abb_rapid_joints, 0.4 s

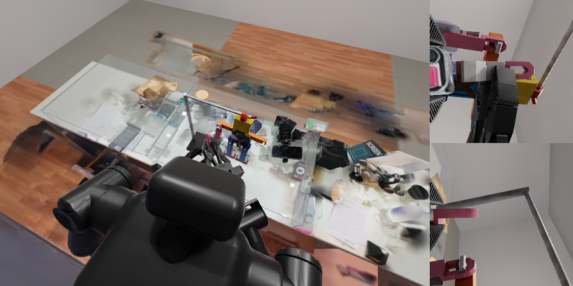R joints 10 -21 40 -127 -17 7 2, 361 117 237, 67 74 8, 73 -65 -20, 20. L joints 25 18 -12 -92 33 -47 -40, 340 132 157, 73 -57 37, -65 -76 11, 53. Camera 22 -66 894, 46 21 -86, 41 -91 0
T_ROB_R: MoveAbsJ [10.4,-20.6,40.0,-127.2,-16.6,6.6,1.9], vmax, fine, tool0;
T_ROB_R: g_MoveTo 20.0;
T_ROB_L: MoveAbsJ [25.5,18.2,-12.0,-92.4,33.1,-47.5,-40.0], vmax, fine, tool0;
T_ROB_L: g_MoveTo 52.7;

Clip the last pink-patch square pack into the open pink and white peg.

T_ROB_R: g_MoveTo 0.0;
T_ROB_L: MoveAbsJ [26.9,21.2,-12.5,-98.0,32.5,-44.9,-35.6], vmax, fine, tool0;
T_ROB_L: g_MoveTo 42.1;
